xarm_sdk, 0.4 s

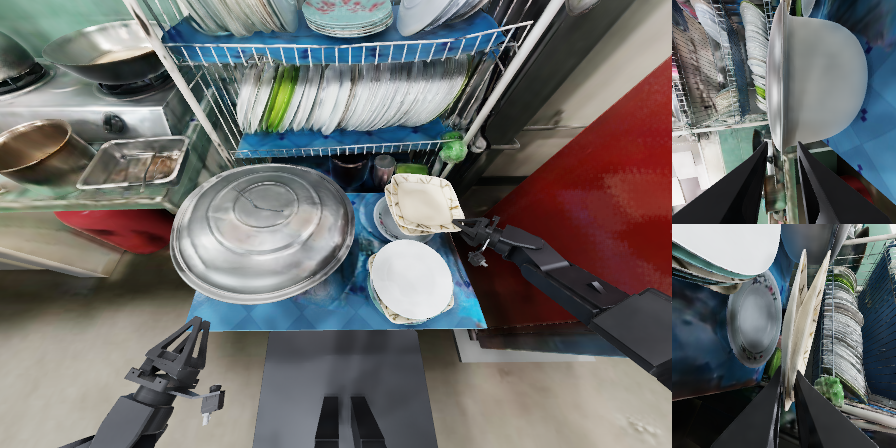R 521 -337 127, 64 71 -31, 21 23 95, 12. L 240 288 228, 96 -25 -14, -13 8 -99, 33. Base. Camera 218 25 654, 50 0 -87, 0 -100 0
right.set_servo_cartesian([521.3, -336.9, 126.7, 108.1, -0.4, 137.8])
right.set_gripper_position(103)
left.set_servo_cartesian([240.2, 287.5, 228.3, -98.2, 2.5, -105.0])
left.set_gripper_position(279)
base.move(0.0, 0.0, 0.0)

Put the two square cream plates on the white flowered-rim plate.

right.set_servo_cartesian([535.4, -337.5, 119.7, 107.9, -0.2, 137.8])
right.set_gripper_position(0)
left.set_gripper_position(288)
